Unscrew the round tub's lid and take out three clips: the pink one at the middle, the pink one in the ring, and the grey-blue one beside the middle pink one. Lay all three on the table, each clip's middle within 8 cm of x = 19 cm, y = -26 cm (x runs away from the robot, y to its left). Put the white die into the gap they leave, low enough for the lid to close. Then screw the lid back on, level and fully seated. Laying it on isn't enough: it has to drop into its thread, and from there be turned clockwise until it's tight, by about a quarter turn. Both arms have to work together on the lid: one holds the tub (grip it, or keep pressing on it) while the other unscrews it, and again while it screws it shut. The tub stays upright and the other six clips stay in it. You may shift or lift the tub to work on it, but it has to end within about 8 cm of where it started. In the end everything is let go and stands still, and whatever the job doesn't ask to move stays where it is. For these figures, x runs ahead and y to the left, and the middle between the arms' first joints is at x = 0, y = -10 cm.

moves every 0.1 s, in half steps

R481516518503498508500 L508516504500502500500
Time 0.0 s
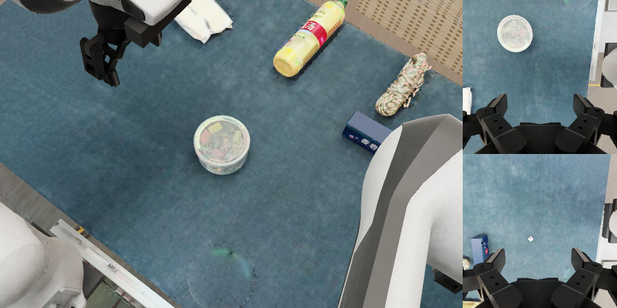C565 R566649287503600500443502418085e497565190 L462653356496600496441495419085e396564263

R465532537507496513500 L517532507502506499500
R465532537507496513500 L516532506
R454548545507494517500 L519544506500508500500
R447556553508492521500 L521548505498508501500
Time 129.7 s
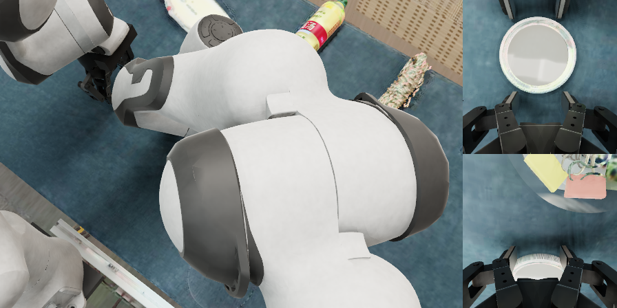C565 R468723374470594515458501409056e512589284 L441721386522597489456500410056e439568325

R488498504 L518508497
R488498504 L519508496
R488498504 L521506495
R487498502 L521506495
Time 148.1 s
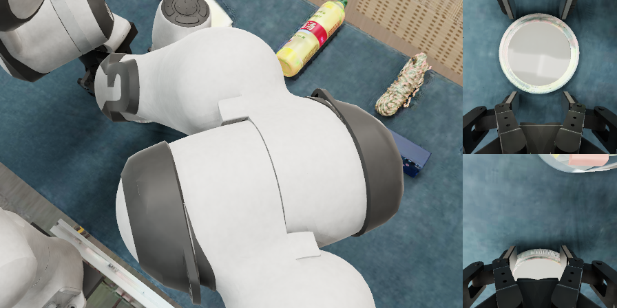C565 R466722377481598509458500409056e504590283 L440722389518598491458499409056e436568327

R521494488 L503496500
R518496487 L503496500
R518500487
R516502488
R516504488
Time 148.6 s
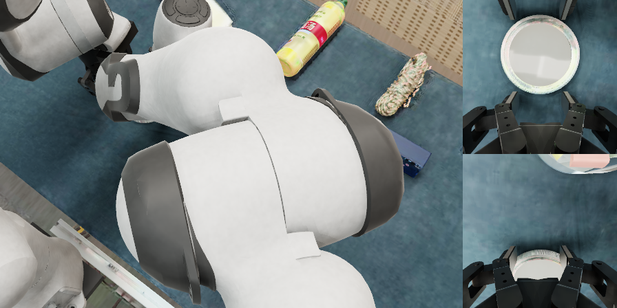C565 R466722377481598509457500410056e504590283 L440722389518598491458499409056e436568327

R515506487
R513508488
R513508488
R513506488
R513506488
R513506488
R513506488
R513506488
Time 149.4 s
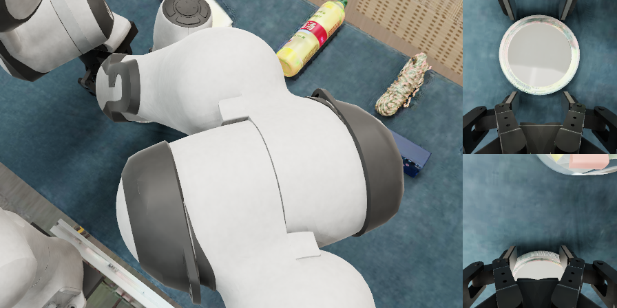C565 R466722376482598509457500410056e504590283 L440722389518598491458499409056e436568327

R513506491
R513502493
R508498497
R503494500
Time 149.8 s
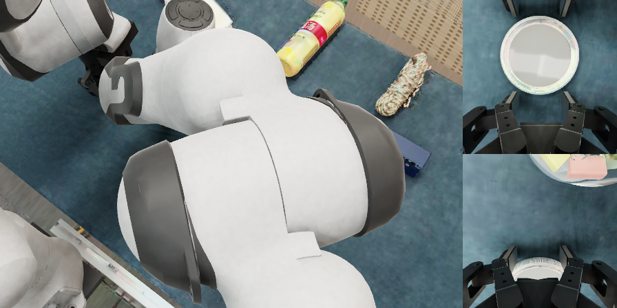C565 R468723376482598508457500410056e504590283 L440722389518598491458499409056e436568327

R502494499
R502494499
R500496500 L500502500
R498496501
R498496501 L500504500
R497496502 L500504500
R495496503 L500506500
R495496503 L500506500
R492496503 L501508502
R491496504 L501508502
R491496504 L501508502
R491496504 L501508502
R491496504 L501508502
R491496504 L501508502
R491496504 L501508502
R491496504 L500508503
R491496504 L497508502
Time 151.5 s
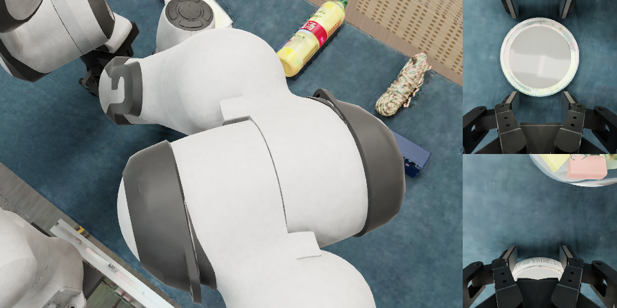C565 R468723376482598508457500410056e504590283 L441722388518598491458499409056e436568327

R491496504 L495508503
R491496504 L495508503
R491496504 L495506503
R491496504 L495506503
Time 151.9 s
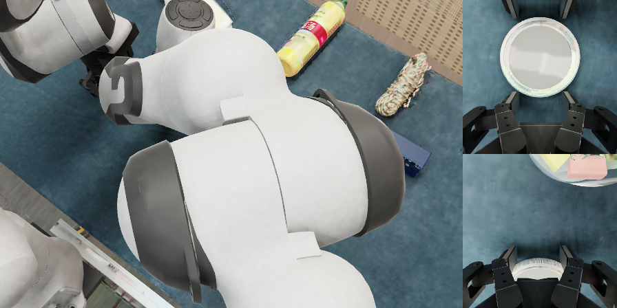C565 R468723376482598508457500410056e504590283 L441722388519598491458499409056e436568327

R491496504 L495506503
R491496504 L495504503
R491496504 L495504503
R491496504 L497504502
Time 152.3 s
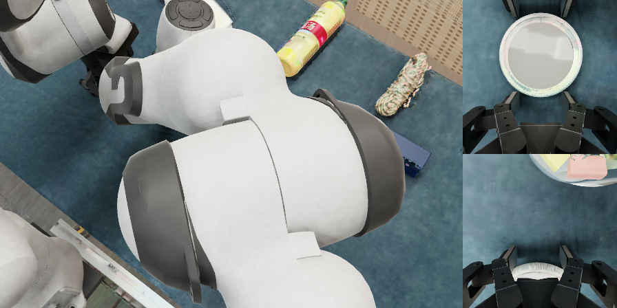C565 R468723376482598508457500410056e504590283 L440722389518598491458500409056e436568327

R491496504 L496504501
R491496504
R491496504 L504496502
R491496504 L505494504
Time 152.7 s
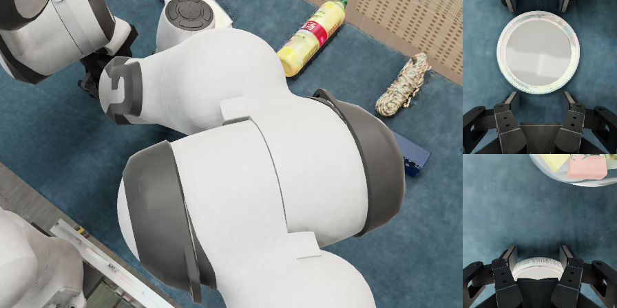C565 R468723376482598508457500410056e504590283 L439723388517598491458499409056e437569328

R491496504 L505494504
R486496508 L507494503
R480496510 L507494503
R480498510 L507494503
R477498512 L509494499
R473498514 L511496495
R469498515 L513496491
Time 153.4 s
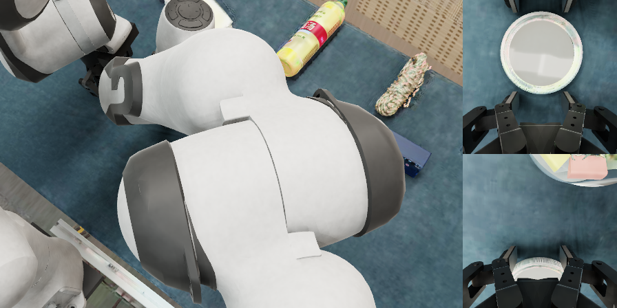C565 R468723376482598508458500409056e504590283 L440723389518598491457500410056e437569328

R466498517 L515496490
R461498518 L515496490
R460498519 L516496488
R460498519 L512496489
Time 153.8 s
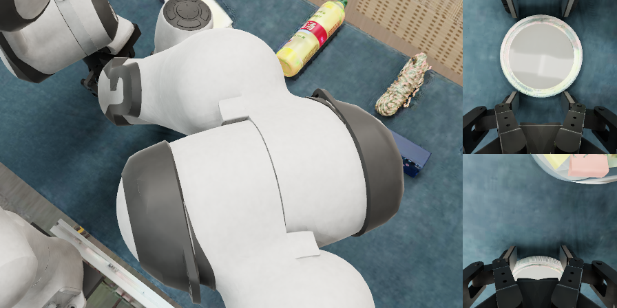C565 R467723376483598508458500409056e504590283 L441723389518598491456499410056e437569328

R462498520 L510496490
R466498517 L509496491
R466498517 L507496490
R467498516 L507496490
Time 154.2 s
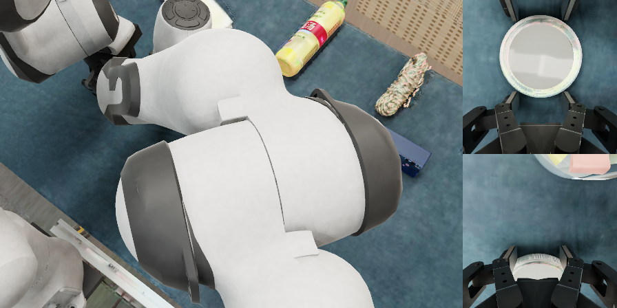C565 R466723376483598509458501409056e504591284 L441723389518598491456499410056e437569328

R467498516 L507496490
R470498514 L506496491
R473498510 L507494493
R473498510 L509494491
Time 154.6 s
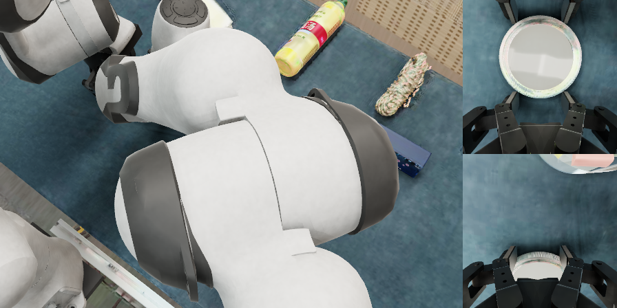C565 R466723377483598508458500409056e503591284 L441723389517598491458499409056e437569328

R473498510 L509494491
R474476509 L509470491
R475454510501502504500 L510448490
R477430509 L513422491
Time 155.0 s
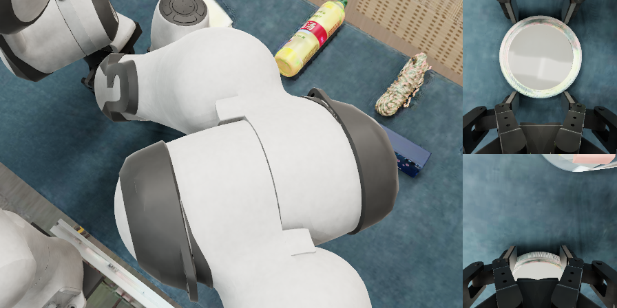C565 R465722378482598508458500409056e503591284 L441721390516598492458499409056e436568326

R479410505 L515404487
R486396498502500506500 L524396478500500493500
R493390490502498506500 L528396470499498491500
R513402476503490510500 L546410450498492494500
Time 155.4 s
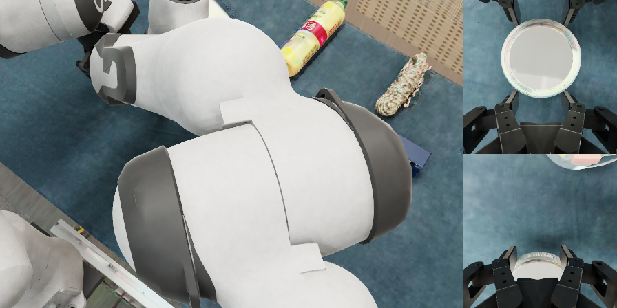C565 R466712379482598509458500409056e505586280 L442709391515599494460501408056e427562317

R530418464505482514500 L562426431498486497500
R546438450506474518500 L576450414497478500500
R554454442505472524500 L583468406498476504500
R536462450505478521500 L566480421500482503500
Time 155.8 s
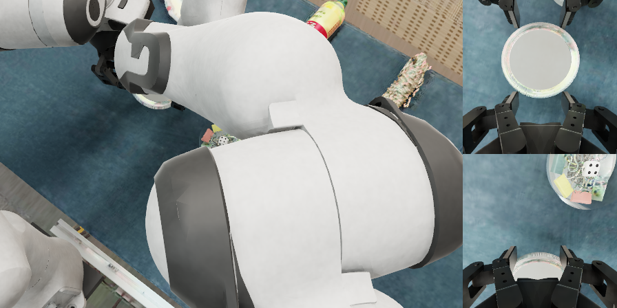C565 R477707375476597507470500405056e512581276 L451701383514599495472500404056e418559307

R534466451505476521500 L564490425501480504500
R530468452505474521500 L561496427502478506500
R517468458506478518500 L549498438502484506500
R523468457504478519500 L555498436503482508500
